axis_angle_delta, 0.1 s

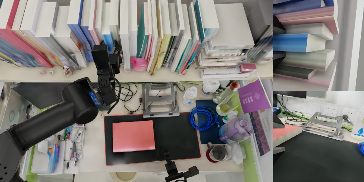R 311 -167 68, 92 18 -36, -31 -26 -91, 36. L 627 89 648, 98 -1 -18, 0 -100 6, 36. Camera 145 5 1295, 41 -1 -91, -3 -100 0

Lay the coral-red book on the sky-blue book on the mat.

right position: 0.0 0.0 0.0; gripper: 3.6
left position: 0.0 0.0 0.0; gripper: 3.1
